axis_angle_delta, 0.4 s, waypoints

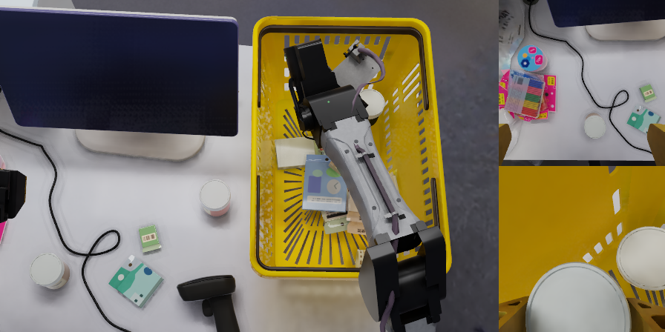R 566 -132 113, 59 -23 -77, -57 -80 -20, 55. L 275 350 316, 46 1 -89, 0 -100 -1, 94. Camera 64 -38 1088, 33 4 -94, 12 -99 0

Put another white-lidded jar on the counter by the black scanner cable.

right position: -9.3 0.7 11.7; rotation: 0.12 -0.48 0.87 14.7; gripper: 1.4
left position: 0.0 0.0 0.0
